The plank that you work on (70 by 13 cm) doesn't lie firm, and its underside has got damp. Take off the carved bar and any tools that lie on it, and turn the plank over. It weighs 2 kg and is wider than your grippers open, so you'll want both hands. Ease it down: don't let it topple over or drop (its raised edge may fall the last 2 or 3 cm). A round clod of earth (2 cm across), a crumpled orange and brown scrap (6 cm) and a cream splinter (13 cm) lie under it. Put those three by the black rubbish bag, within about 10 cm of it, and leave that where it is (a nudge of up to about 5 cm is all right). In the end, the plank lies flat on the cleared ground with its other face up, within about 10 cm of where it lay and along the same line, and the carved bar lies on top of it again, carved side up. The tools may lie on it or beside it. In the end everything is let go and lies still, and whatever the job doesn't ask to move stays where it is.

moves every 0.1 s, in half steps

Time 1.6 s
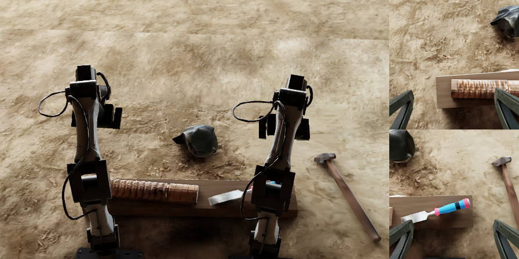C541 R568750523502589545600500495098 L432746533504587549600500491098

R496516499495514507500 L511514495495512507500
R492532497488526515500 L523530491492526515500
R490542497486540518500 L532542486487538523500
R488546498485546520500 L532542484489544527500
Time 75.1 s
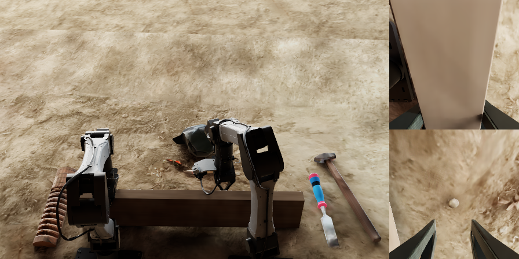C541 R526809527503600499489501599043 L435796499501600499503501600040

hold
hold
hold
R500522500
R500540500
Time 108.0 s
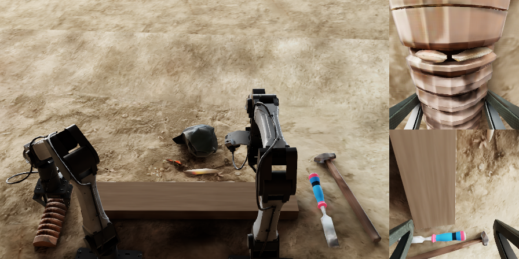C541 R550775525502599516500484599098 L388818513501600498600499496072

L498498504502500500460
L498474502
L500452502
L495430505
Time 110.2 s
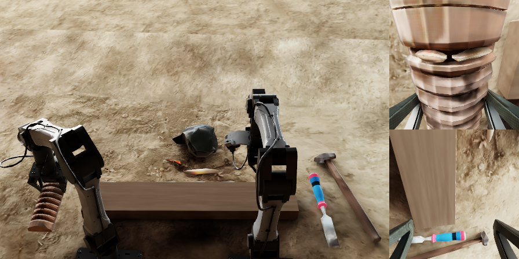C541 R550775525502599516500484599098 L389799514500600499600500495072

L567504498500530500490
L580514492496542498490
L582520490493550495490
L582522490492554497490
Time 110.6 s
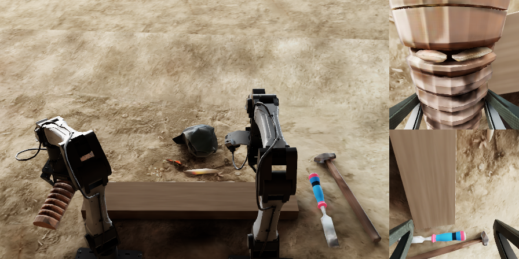C541 R550775525502599516500484599098 L398797515499600501597502478072

L582522490492554497490
L582522488492554497490
L578520488492554497490
L578520486490554497490
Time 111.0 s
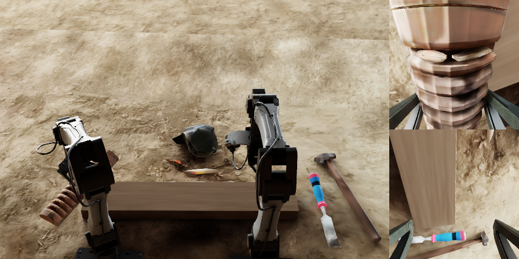C541 R550775525502599516500484599098 L413797516499600502585502448072

L578520486490554497490
L578522486490554499490
L579522484490554499490
L577522482490552499490
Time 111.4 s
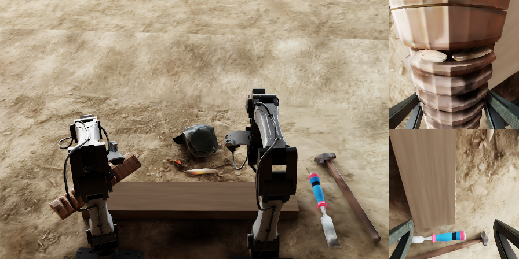C541 R550775525502599516500484599098 L425797517499600502566503425072

L575522481490552499490
L573524483490552501490
L573524483490552501490
L571524481490552501490
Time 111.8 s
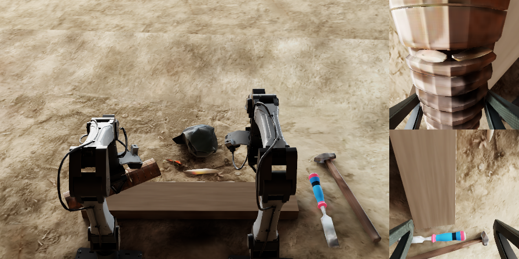C541 R550775525502599516500484599098 L438797518499600503542503409072

L571522483492552503490
L569522483492552503490
L568522485492552503490
L566522488492552503490
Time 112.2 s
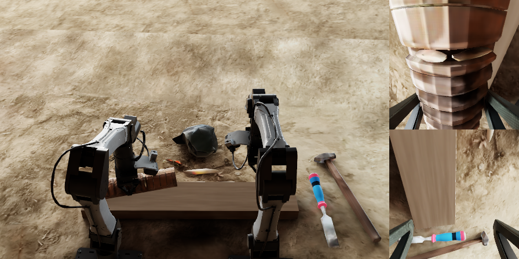C541 R550775525502599516500484599098 L450797516500600503515503401072

L569522493489540505490
L571520499491528505490
L552516503496514503490
L544520504
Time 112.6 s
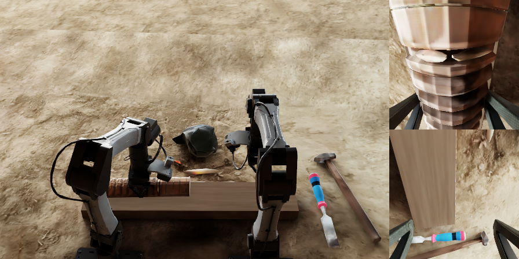C541 R550775525502599516500484599098 L461798515499600500498500400072

L539526507
L541528507
L530526506496496503490
L520528505496496503490
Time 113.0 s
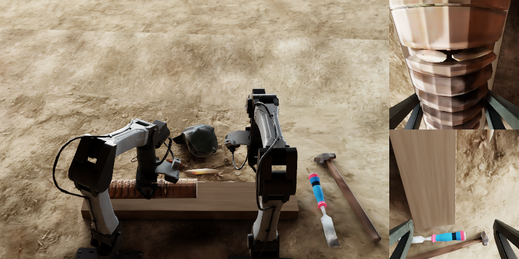C541 R550775525502599516500484599098 L466800515499600500498500400072

L511530505
L510534503
L506536499
L503538494493498505490
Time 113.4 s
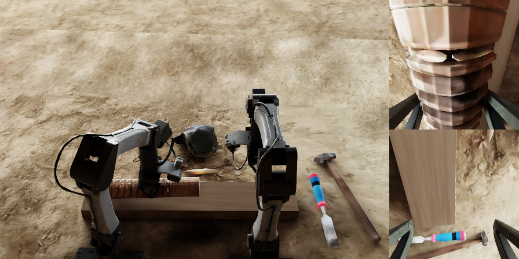C541 R550775525502599516500484599098 L468801517500600502499502400072

L499542490493498505490
L498546488491498505490
L494544483489500507490
L494540481489500507490
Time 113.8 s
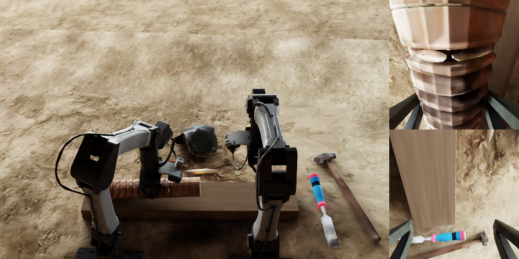C541 R550775525502599516500484599098 L468803518501600503499503400072

L494536483491500507490
L494534483491500507490
L494532483491500507490
L494532483491500507490
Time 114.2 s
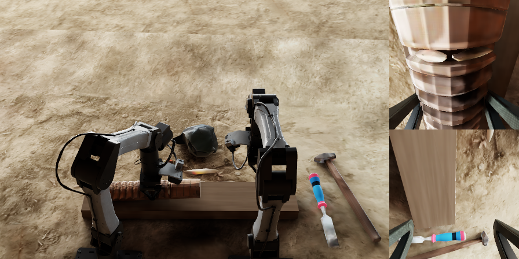C541 R550775525502599516500484599098 L468805517500600502499502400072

L494526487491500505490
L495516493496500503490
L495512493
L495508493
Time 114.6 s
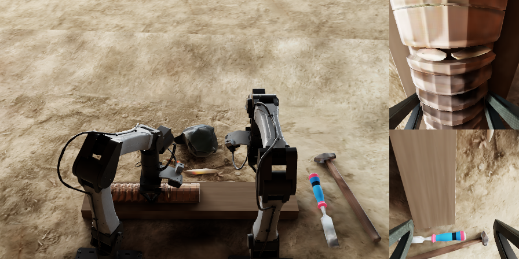C541 R550775525502599516500484599098 L468807516498600500498500400072

L499504496
hold
hold
L500498500498498500527
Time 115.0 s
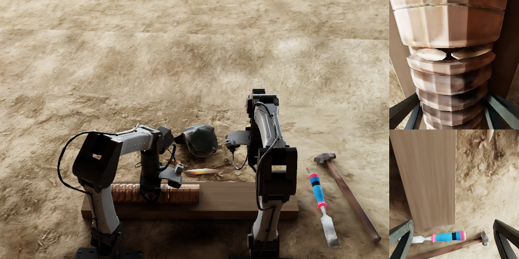C541 R550775525502599516500484599098 L468807516498600500498500400074

L500498500498498500527
L502498500498500500522
L504496502
L504472502
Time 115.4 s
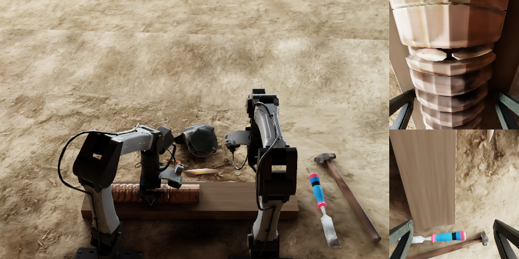C541 R550775525502599516500484599098 L467807516497600498499498400098

L504448502
L509420511
L514404518509502493500
L514398518511502491500
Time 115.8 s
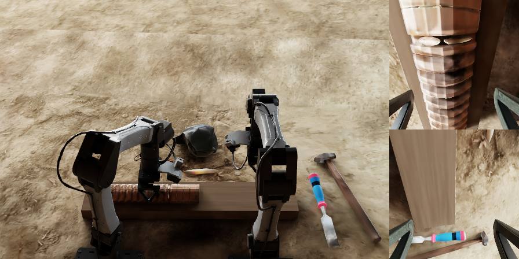C541 R550775525502599516500484599098 L467798514495600494499494400098

L512396516511500491500
L510396515511500491500
L510398513511502493500
L511426511511502493500
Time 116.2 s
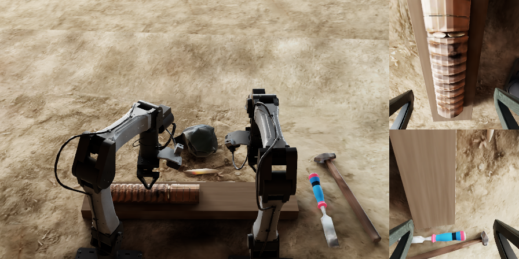C541 R550775525502599516500484599098 L467784515496600496499496400098

L511456511509502493500
L505476507507500495500
L505478505507502495500
L505480505507502495500
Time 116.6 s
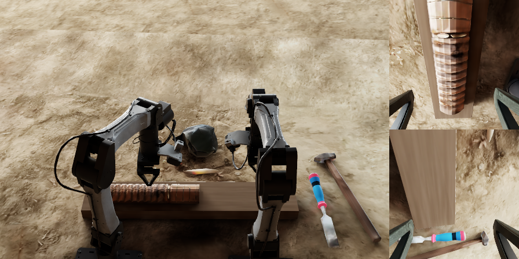C541 R550775525502599516500484599098 L467782516496600497500497400098

L505480505507502495500
L503482504504502497500
L502486502
L502492500
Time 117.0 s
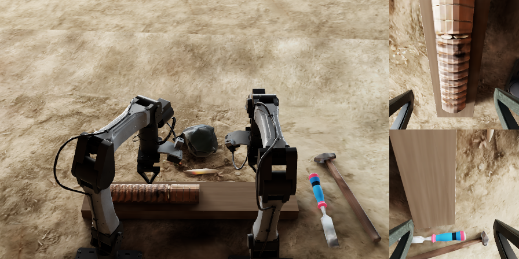C541 R550775525502599516500484599098 L468780516498600499500499400098

hold
hold
hold
hold
hold
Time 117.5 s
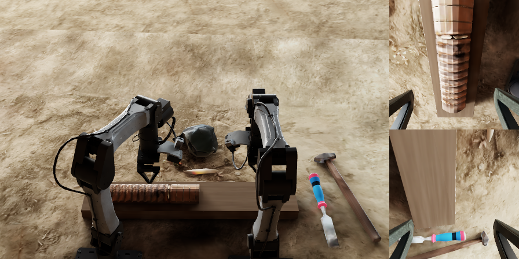C541 R550775525502599516500484599098 L468780516498600499499499400098

hold
hold
hold
hold
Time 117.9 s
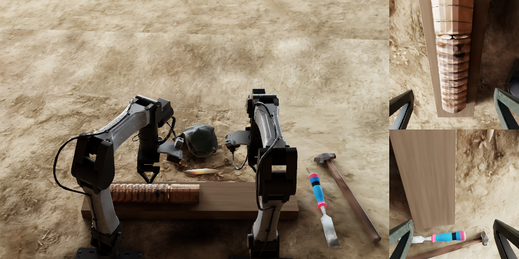C541 R550775525502599516500484599098 L468780516498600499499499400098

hold
hold
hold
hold
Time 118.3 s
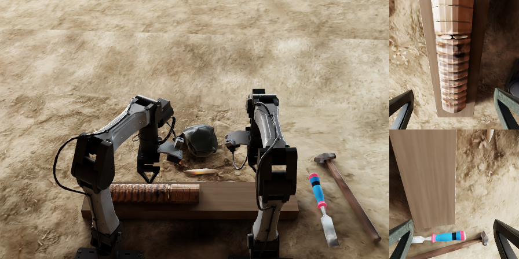C541 R550775525502599516500484599098 L468780516498600499499499400098

hold
hold
hold
hold
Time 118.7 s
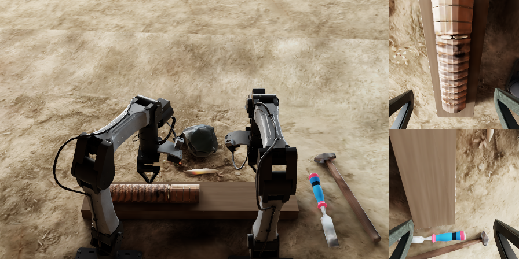C541 R550775525502599516500484599098 L468780516498600499499499400098

done
